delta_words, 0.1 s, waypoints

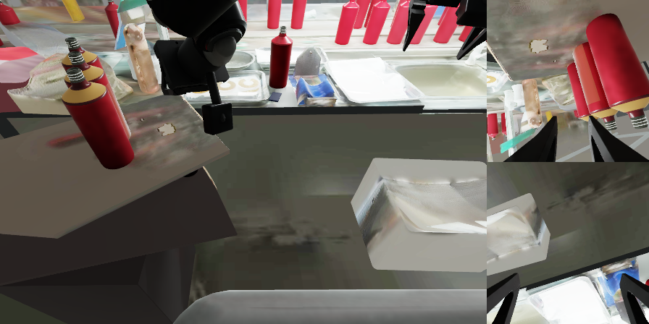R 354 166 468, 0 100 9, -93 -3 37, 89. L -124 202 390, -61 67 42, -71 -23 -66, 26. Base. Camera 467, -1 70 71, 100 1 0

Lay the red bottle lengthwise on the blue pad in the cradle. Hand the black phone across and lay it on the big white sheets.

R left 1 up 1 tipaway 0 L near 1 tipaway 0 close 1 B505499500
